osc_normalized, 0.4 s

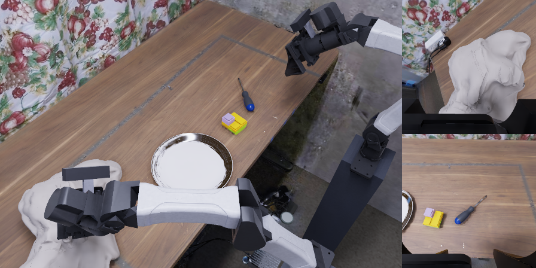R 328 -246 222, 72 2 -69, 3 -100 0, 74. L 496 547 198, 75 -8 -65, -45 -79 -42, 48. Camera 42 702 974, 37 -54 -76, -82 -57 1

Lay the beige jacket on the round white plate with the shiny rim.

[0.000, 0.000, 0.000, 0.000, 0.000, 0.000, -1.00, 0.122, -0.002, -0.247, 0.012, -0.010, 0.014, -0.28]
